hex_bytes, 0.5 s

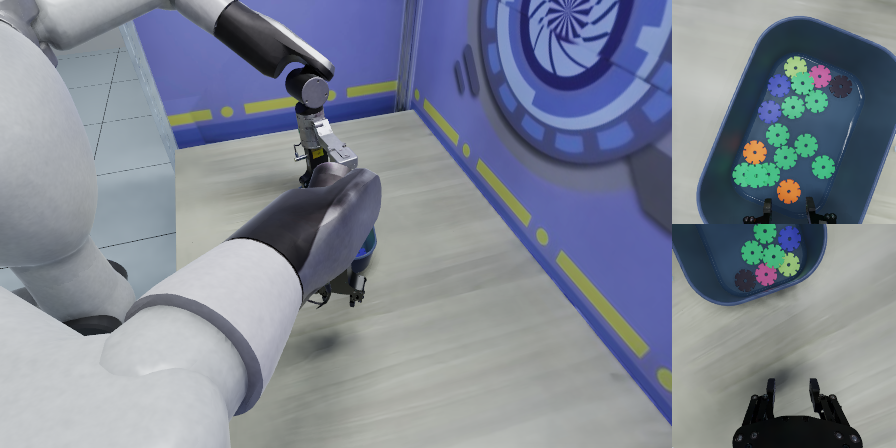R -8 576 400, 4 98 18, 97 0 -23, 39. L -45 627 709, 8 99 -15, -88 0 -48, 40. Camera 681, -2 71 70, 100 2 0

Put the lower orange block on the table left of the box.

8008008008008008006B07BB8099B080080080071B
